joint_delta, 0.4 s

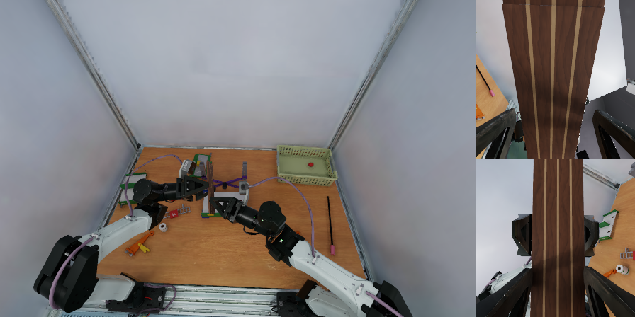R joints 46 66 42 25 -20 66, 236 17 328, 41 91 2, 38 -15 -91, 49. L joints -20 83 45 64 65 -92, 275 39 343, 4 -98 18, -37 15 92, 73. Camera -51 -64 895, 63 2 -77, 3 -100 0

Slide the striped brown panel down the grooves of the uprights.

R500500500498500500458 L499508507501498503501
